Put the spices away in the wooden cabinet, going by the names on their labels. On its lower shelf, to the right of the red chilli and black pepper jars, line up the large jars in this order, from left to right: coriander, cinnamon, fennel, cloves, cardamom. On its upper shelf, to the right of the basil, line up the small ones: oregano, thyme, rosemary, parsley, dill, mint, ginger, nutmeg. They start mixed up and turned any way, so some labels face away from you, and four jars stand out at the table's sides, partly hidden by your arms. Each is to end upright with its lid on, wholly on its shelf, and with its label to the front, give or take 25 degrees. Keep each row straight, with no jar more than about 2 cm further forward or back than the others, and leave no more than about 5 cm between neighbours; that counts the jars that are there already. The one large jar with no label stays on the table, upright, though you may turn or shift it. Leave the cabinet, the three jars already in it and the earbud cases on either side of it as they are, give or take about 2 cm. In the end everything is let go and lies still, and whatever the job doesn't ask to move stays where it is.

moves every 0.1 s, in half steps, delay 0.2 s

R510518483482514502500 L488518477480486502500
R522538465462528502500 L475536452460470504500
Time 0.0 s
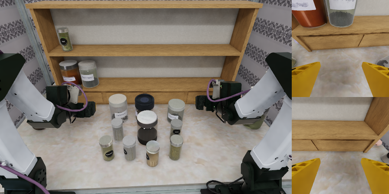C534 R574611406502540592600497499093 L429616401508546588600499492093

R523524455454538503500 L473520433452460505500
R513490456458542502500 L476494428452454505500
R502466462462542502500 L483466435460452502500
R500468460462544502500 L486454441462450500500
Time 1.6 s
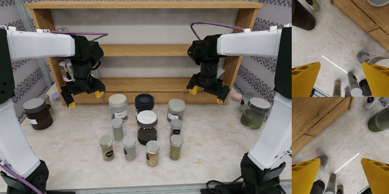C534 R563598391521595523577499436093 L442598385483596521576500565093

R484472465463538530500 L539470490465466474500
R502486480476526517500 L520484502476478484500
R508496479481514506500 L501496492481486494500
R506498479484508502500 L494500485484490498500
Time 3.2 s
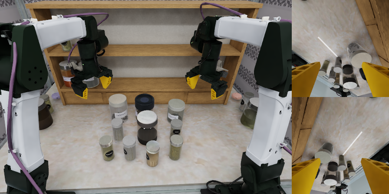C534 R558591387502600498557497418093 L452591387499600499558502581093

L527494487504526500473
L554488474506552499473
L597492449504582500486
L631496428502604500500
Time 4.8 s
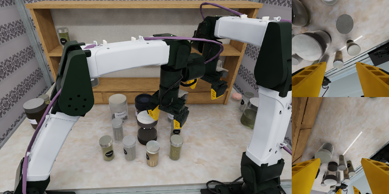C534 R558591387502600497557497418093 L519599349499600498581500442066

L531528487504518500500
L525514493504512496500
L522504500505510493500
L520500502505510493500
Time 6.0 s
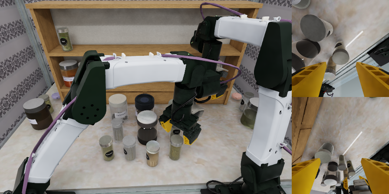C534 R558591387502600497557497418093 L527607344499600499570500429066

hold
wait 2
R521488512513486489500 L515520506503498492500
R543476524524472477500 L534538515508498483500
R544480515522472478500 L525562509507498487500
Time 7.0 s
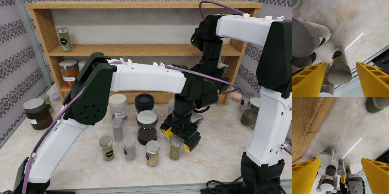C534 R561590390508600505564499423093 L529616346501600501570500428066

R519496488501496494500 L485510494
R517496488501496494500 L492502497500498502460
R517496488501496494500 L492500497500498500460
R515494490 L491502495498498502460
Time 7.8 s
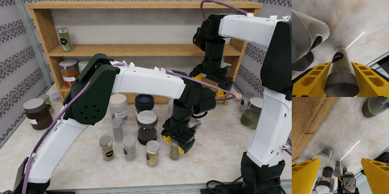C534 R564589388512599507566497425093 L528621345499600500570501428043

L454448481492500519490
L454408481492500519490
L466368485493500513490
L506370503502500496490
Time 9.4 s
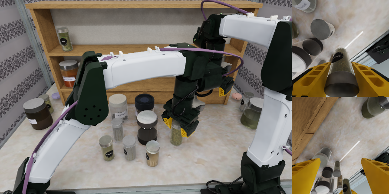C534 R564589388512599507567497425093 L527601345499600500570501428043

hold
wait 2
L478478504500468498490
L455454509502438496490
L435438509502426496490
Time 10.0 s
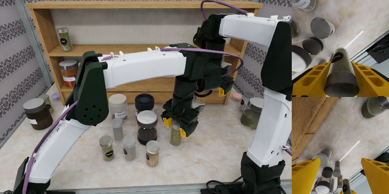C534 R564589388512599507567497425093 L526601345498600500571501429043

L423418512503424492490
L417404515507422487490
L411406512505418487490
L405424512503416490490
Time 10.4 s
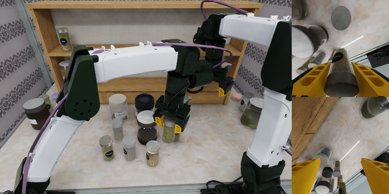C534 R564589388512599507567497425093 L519597346496600499589503455043

L403440516501416492490
L406456522501418492490
L412464527503420490490
L409472534505418489490
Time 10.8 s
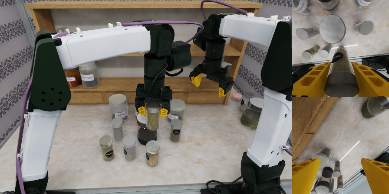C534 R564589388512599507567497425093 L505588350500600500600500494043

L410476540505416487490
L406478542507414487490
L404480544507412489490
L406482544507412489490
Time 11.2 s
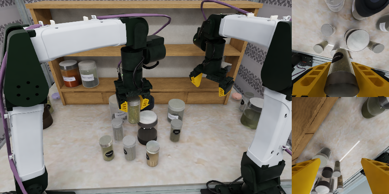C534 R564589388512599507567497425093 L489586356498600499594502535043

L406484546509414489490
L411498556509414489490
L416510563509414491490
L421524575513416489490
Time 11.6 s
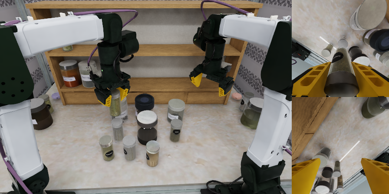C534 R564589388512599507567497425093 L472586364498600499568502573043

L426534582515420488490
L434552583517428488490
L445564586517436488490
L455584583513446491490
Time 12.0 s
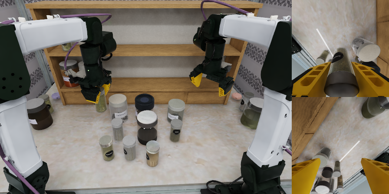C534 R564589388512599507567497425093 L457590375500600501531499595043

L460594581511452493490
L467594570510460495490
L470588561510466495490
L482576540508480495490
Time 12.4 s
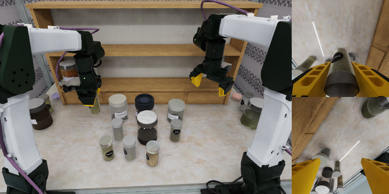C534 R564589388512599507567497425093 L448603385500600503502497600043

L490568523506490495490
L495556494498496498490
L496548478492498501490
L494532481494498501490
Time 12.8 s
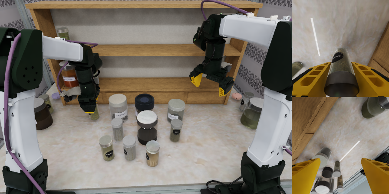C534 R564589388512599507567497425093 L444615389500600502492498600043

L497520488
L500510496502498498523
L500508498502498498523
L500508498502498498520
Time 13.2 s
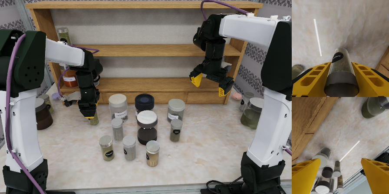C534 R564589388512599507567497425093 L444619387499600498492502600044

L500508498
L500508498
hold
L501464486496502500500
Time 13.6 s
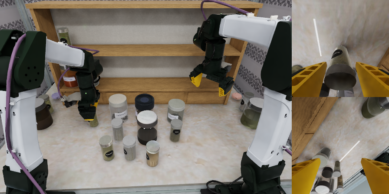C534 R564589388512599507567497425093 L444620387499600498492502600065

L503426470492506503500
L495396470493518511500
L486376477500530516500
L473364475503562532500
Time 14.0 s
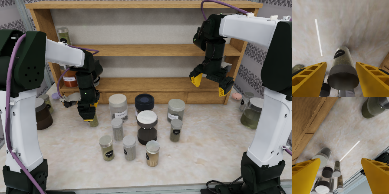C534 R564589388512599507567497425093 L444618386499600496492504600065

L460362466503588550500
L461364458507610564500
L461364458509620569500
L473356473527622567500
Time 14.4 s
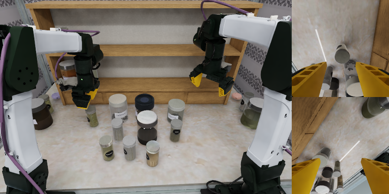C534 R564589388512599507567497425093 L442601385487599502518500598065

L485350494543622562500
L498364504558620554500
L514382519569618547500
L523418528574610538500
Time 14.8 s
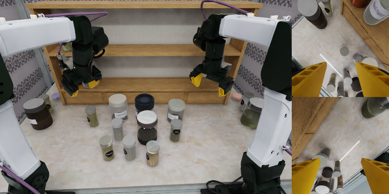C534 R564589388512599507567497425093 L442582380472591530570498571065

L532440537580604530500
L536470540579596522500
L544482540578594514500
L542490538577592510500
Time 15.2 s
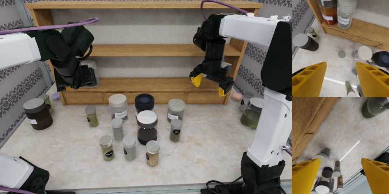C534 R564589388512599507567497425093 L443578377487575565597497523065

L542488534579592506500
L535500530573584504500
L531512527565578503500
L525506524559566502500
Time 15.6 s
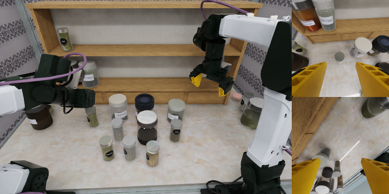C534 R564589388512599507567497425093 L443592377513560579599499485065

L518494522554556498500
L502512516534534496500
L483540508514516499500
L491520507510510501500
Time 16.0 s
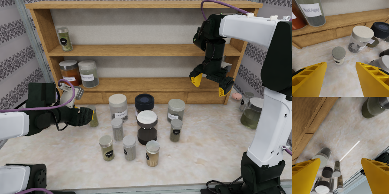C534 R564589388512599507567497425093 L441606377532552579593498463065

L499490512516510502500
L510458521525512503500
L509454523525510503500
L506460519523508504500
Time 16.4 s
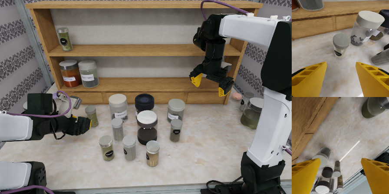C534 R564589388512599507567497425093 L438615375535555576592494462065

L506460519523508504500
L504464520520506502500
L503472514514504502500
L501480510510502501500
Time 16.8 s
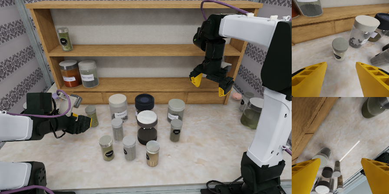C534 R564589388512599507567497425093 L439613376537552577591497459065

L501488506
L500490504
L498494502
L498496502
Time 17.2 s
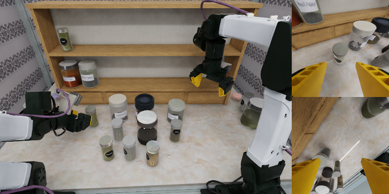C534 R564589388512599507567497425093 L439610378538548579590499457065

hold
L511478509522520500500
L524458518544540501500
L522476516544544501500
